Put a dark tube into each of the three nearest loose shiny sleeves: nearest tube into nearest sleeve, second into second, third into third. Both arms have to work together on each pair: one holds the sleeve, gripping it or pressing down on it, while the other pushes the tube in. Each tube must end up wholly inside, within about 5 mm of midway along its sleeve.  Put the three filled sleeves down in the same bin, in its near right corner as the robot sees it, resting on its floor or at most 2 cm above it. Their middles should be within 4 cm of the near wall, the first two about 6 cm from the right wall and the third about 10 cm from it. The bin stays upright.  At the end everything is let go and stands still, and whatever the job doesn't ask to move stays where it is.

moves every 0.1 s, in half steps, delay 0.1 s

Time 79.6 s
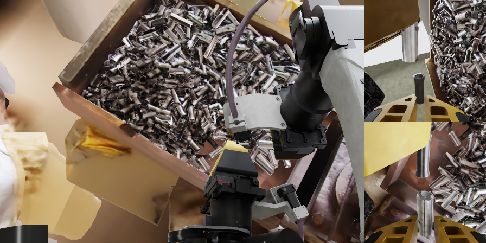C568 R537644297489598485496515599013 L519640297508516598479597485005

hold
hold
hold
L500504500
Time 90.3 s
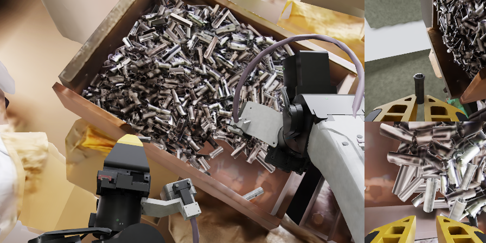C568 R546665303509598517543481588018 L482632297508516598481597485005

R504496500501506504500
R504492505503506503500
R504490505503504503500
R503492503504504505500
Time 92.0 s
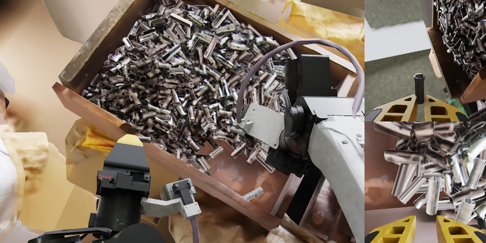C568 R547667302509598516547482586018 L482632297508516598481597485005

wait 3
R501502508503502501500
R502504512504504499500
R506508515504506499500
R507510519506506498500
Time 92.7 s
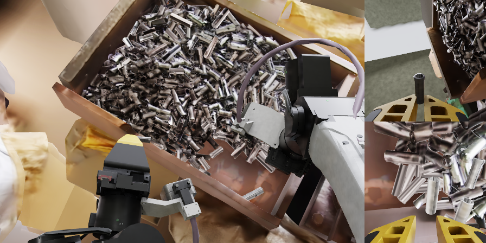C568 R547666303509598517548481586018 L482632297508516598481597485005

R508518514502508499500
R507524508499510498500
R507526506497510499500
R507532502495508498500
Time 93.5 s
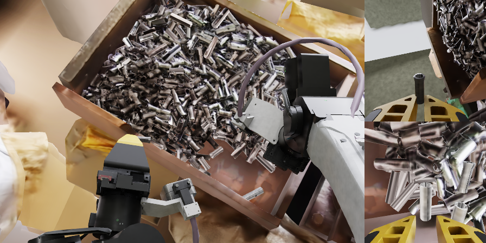C568 R547668304509598519552480583018 L482632297508516598481597485005

R498534490490500502500
R498532490490500502500
R498532488488500502500
R498534490488500502500
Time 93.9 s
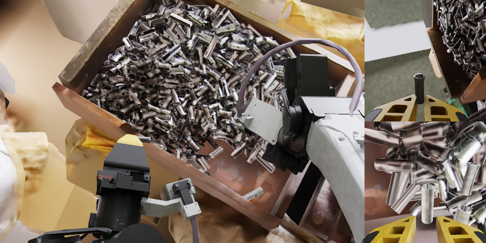C568 R547669304508598518553481583018 L482632297508516598481597485005

R499536492490500502500
R500534494492500501500
R501532491489500500500
R501532491489500500500
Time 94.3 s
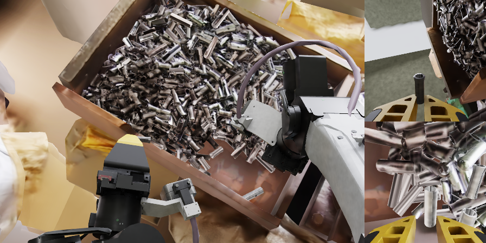C568 R547670304507598516553482583018 L482632297508516598481597485005

R502530493491500499500
R502528493492500501500
R502528493491500499500
R501528491491500499500
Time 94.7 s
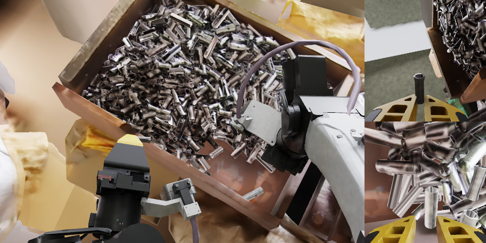C568 R547670304507598516553482583018 L482632297508516598481597485005

R500500500500500500500
R500500500
R501490502
R501490502
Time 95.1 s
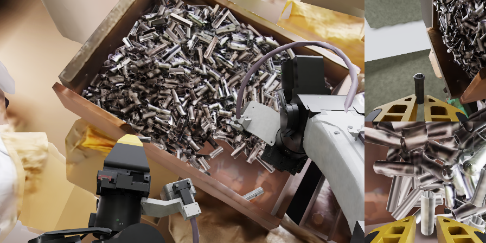C568 R547672304508599514553484583018 L482632297508516598481597485005

R499490503
R499492498500500500500
R500492494
R499492492498500501500
R498492490496500501500
R499494492
R499496498
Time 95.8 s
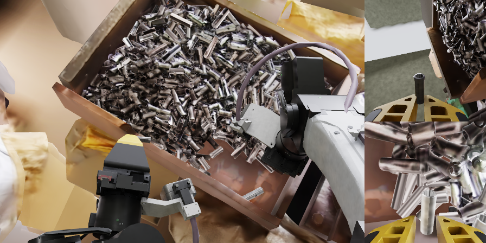C568 R547672303507599512553486584018 L482632297508516598481597485005

hold
R499498498
R499500498498500501500
R499502498
R500504500
R500506500
R500506500
R499504498
R499504498
R499504498
R499504498
R499504498
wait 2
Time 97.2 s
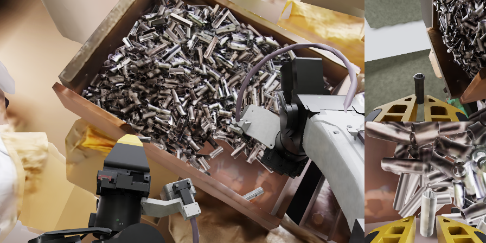C568 R546673302507599511553487584018 L482632297508516598481597485005

hold
R502504499
R502504499499500498500
R503506497
R504506499
R504506499497500499500
R504508499
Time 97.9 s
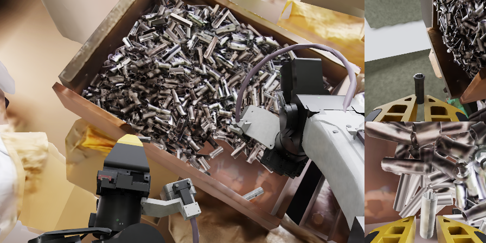C568 R546673302507599510553488584018 L482632297508516598481597485005

R504506499
R502504499
R504504499
R504504499
R504504499
R502504499
R504504499
R504504499
R502504499
R502504499
R502504499
R500500500
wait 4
R500500500500500500481
R500500500500500500481
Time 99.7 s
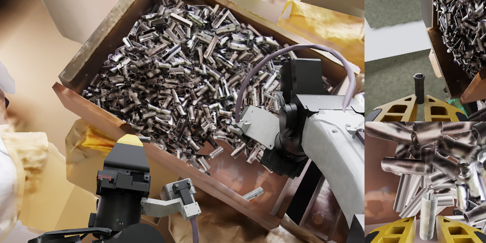C568 R547673302507599510553488584016 L482632297508516598481597485005

R499502498500500500486
R499502498500500500487
R499502498500500500487
hold
R500486511504500500490
R500468522511500500490
R497448510506500500490
R494426496503498501490
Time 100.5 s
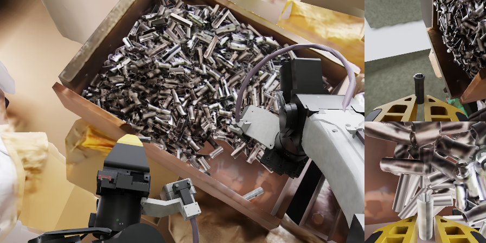C568 R547673302507599509553488584013 L482632297508516598481597485005

R492410497500488504490
R488400507504478509490
R486396520506464517490
R484400519506454521490
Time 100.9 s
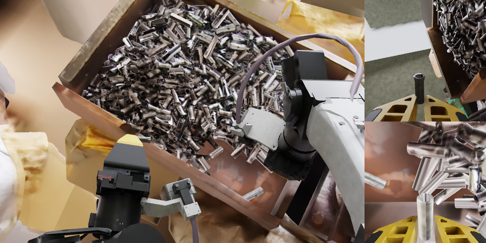C568 R546666297505600499549499587013 L482632297508516598481597485005

R485404516504448526490 L537506501
R482412515502444527490 L574512502
R480420514500442528490 L606514502
R479432512498440529490 L618506500503500490495
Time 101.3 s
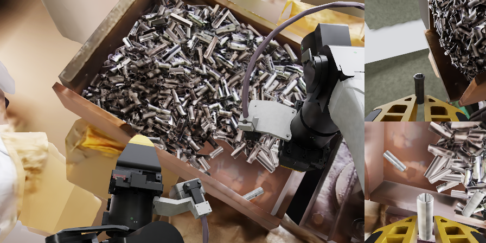C568 R545654297494600492528509596014 L488635298507518598476596484005

R473442508497446527490 L617504498504500488495
R469448510500454523490 L617506498502500489496
R458460508506468517490 L606506496503500490495
R446472505509480512490 L597504495503500490496
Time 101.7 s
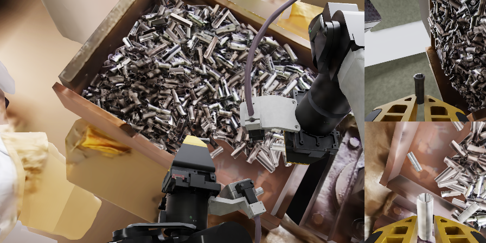C568 R542647296486597483504518598014 L506638298508517598477596485005

R454476503507488508490 L577506494502498493496
R465478503507490506490 L564506495502498493496
R479478502508496505490 L543502494501500491495
R484478502508496503490 L528500494501500491496
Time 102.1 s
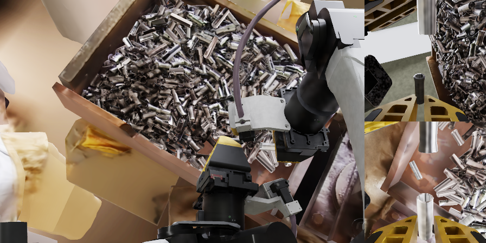C568 R538647297485597482498518598014 L517639299507517598478596485005

R484478502508496503490 L519498493502500493496
R484478502508496503490 L519498493
R486478503508496503490 L517500494
R490478502508498503490 L517500494
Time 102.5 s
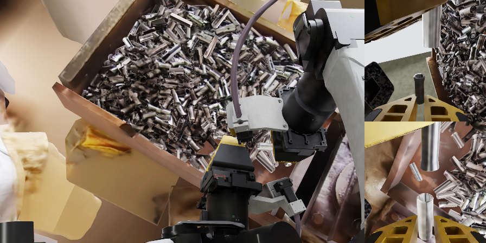C568 R537647297484597482497518598014 L518639299507516598479597485005

R496480501507498502490 L512500493
R499484503 L509500495
R499492503 L504498499
hold
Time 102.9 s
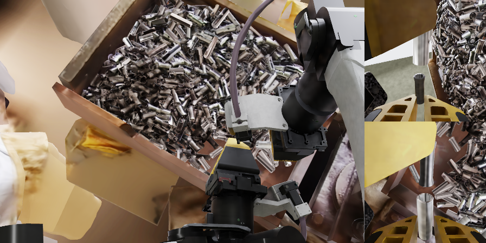C568 R536644297483597485496515599014 L519639298508516598481597486005

hold
hold
hold
hold
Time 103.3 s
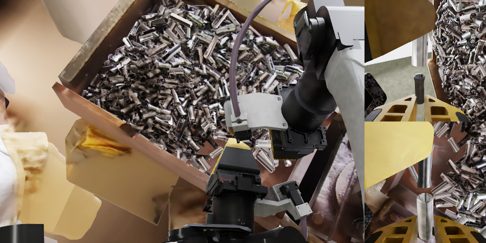C568 R536644297483598485496514599014 L519639298508516598481597486005

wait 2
L504502500
L508504499
L508502499
L504502499
hold
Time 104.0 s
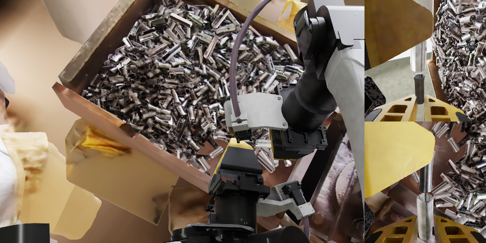C568 R536644297483598485496514599014 L520639298508516598481597486005

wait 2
R500502500498504501490 L502502499500502504496
R500502500497506499490 L502500499499502509496
R493502498 L502502499499502509496
R487504499497502499490 L502500499500502506496
R485504499
